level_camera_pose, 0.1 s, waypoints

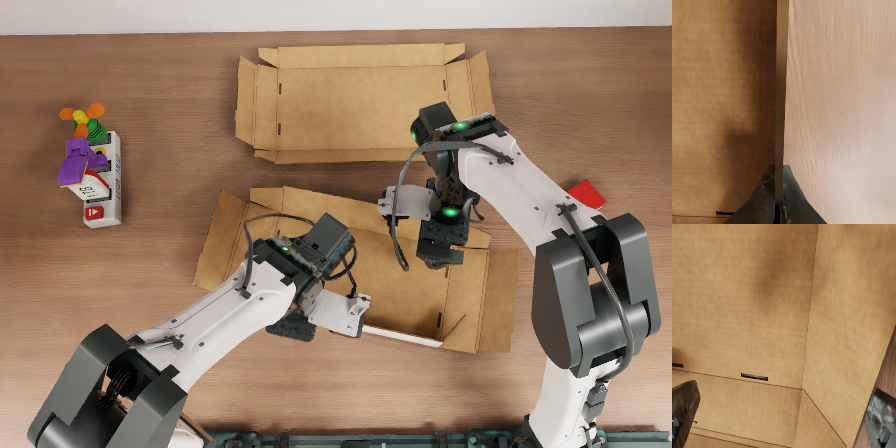R 151 829 286, -3 99 -17, 20 17 97, 90. L -66 846 171, -1 100 1, -22 1 -98, 3. Camera 886, -1 94 35, 100 1 0
R538707322497599483520517597090 L483712293499600501478501402003

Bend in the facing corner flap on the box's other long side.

R545709325497598483520517596090 L483714292498600499479499402000
